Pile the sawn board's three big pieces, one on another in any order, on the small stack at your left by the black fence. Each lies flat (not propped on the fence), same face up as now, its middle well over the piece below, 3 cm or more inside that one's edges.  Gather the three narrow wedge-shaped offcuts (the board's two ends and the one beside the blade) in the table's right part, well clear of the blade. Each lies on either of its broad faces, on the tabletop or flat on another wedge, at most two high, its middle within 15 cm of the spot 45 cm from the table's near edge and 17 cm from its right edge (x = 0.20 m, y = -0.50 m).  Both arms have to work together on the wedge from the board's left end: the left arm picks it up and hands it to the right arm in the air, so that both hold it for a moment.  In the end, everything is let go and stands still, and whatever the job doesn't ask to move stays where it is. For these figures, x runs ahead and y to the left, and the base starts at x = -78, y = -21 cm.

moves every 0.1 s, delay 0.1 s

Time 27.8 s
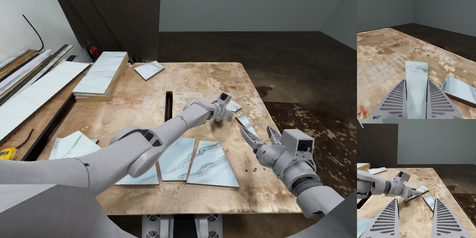C549 R571607333504536593600499496090e553558172 L576652405562554557569498427052e466574300 E500548

hold
hold
hold
hold
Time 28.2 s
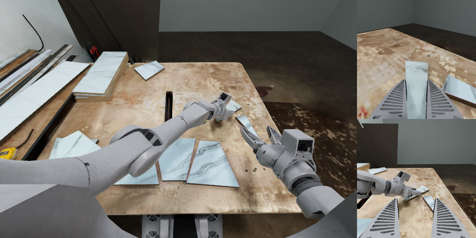C549 R571607333504536593600499496090e553558172 L576652405562554557568499427052e466574300 E500548

hold
L500500500499500500522
L500500499499500500523
L500500499500500500521
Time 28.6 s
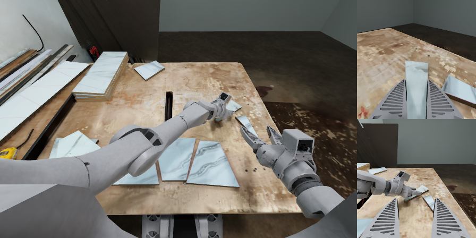C549 R571607333504536593600499496090e553558172 L576652406562555557569498427069e466574301 E500548

L500500499500500500505
hold
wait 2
L500489500
L500477500
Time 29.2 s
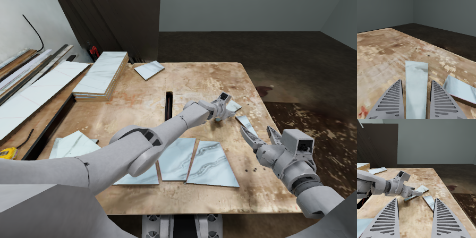C549 R571607333504536593600499496090e553558172 L576651405562555557569498427073e465574300 E500548

L490473497502504503522
L479475494503509506522
L460487489506516511512
L445496488509521514500
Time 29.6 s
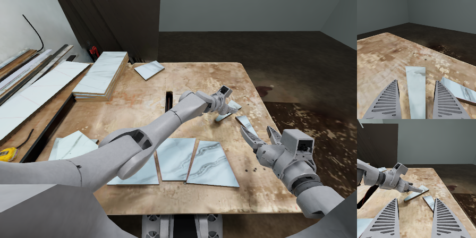C549 R571607333504536593600499496090e553558172 L571641401565557550557506418093e452575301 E500548

L436501490510523516500
L435500491511523516500
L437496493512523516500
L439496492511524516500
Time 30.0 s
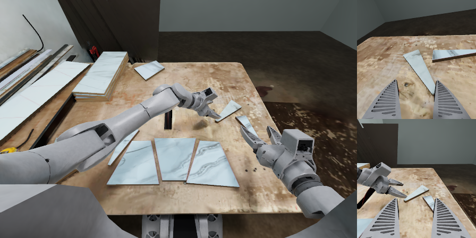C549 R571607333504536593600499496090e553558172 L551643394567565537528525407094e432571304 E500548

L440495492511524515500
L440495491511524515500
L441496489511524516500
L441495489511524516500
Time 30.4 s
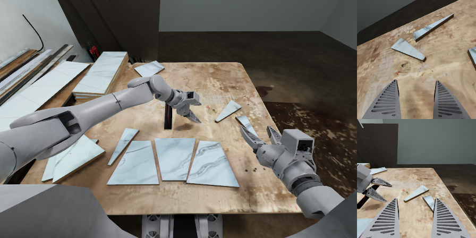C549 R571607333504536593600499496090e553558172 L525643386561576522483540410094e414558305 E500548

L442495489511524515500
L442496488511524515500
L442497487510525516500
L443497486510525516500
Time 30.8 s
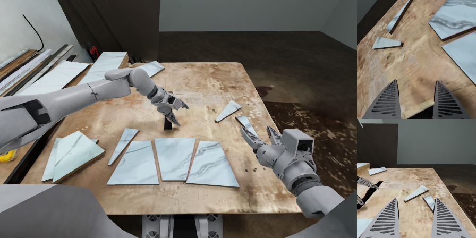C549 R571607333504536593600499496090e553558172 L502644378550586514445544429094e403547303 E500548

L442496488510525515500e481482490
L442497486510525515500e482483489
L442500484510524516500
L442499484510524516500
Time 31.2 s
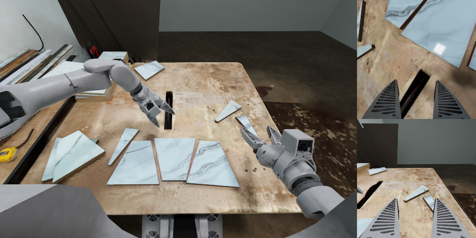C549 R571607333504536593600499496090e553558172 L482644373537592512419538456094e397540300 E500548

L443498484509525516500
L443498484509525516500
L444498485509524515500
L444498483509524515500
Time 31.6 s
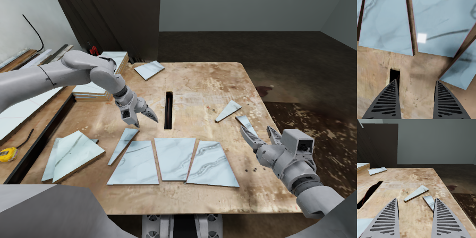C549 R571607333504536593600499496090e553558172 L458644366520597515403521492094e390533294 E500548

L450498485508521514500
L457499486506519512500
L467500488504514509500
L475500490503510507500e492498484
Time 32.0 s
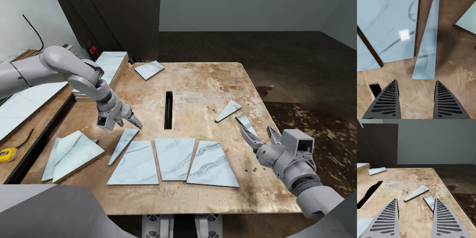C549 R571607333504536593600499496090e553558172 L439644361508597522402503521094e385528286 E500548

L486501494502506504500e496501490
L495506491
L498502497
L497501499
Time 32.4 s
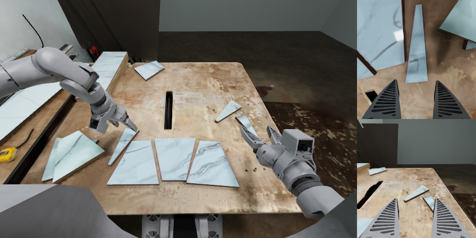C549 R571607333504536593600499496090e553558172 L435644359505597524404498528094e383528283 E500548

L497501499
L497501499
hold
hold
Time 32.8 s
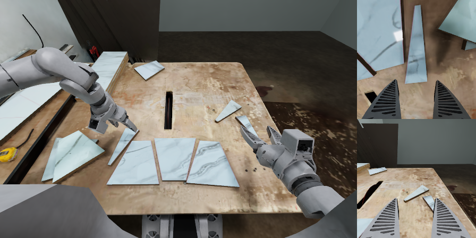C549 R571607333504536593600499496090e553558172 L434644359505597524404498528094e383528283 E500548

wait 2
L501513500
L501527500
L502527500
L502520501
L501513502
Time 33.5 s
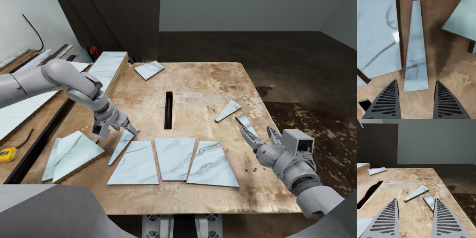C549 R571607333504536593600499496090e553558172 L434653359504597524404497529094e384531284 E500548

L501510502
L501507502
L501504502
L500502503
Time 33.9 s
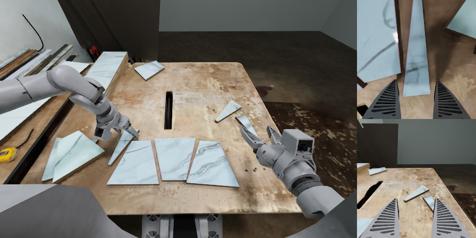C549 R571607333504536593600499496090e553558172 L434656358505597523404498529094e384533284 E500548

L499501503
L500500503500498499460
L500500503500498499460
L501500502501499500460
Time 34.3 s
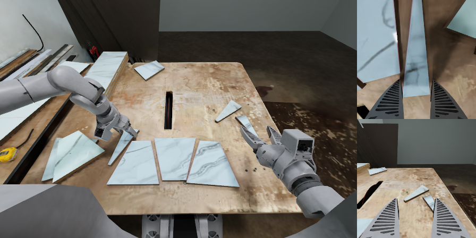C549 R571607333504536593600499496090e553558172 L434656359505597523404498529070e385533284 E500548

L501500501501499500460
L501500500500500500460
L500500500499500500460
L500495500
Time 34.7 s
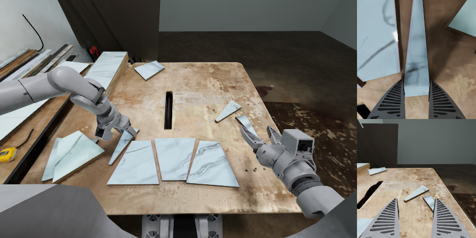C549 R571607333504536593600499496090e553558172 L434656359505597524404498528064e384533284 E500548

L500490499
L499478500
L499468502
L498464503
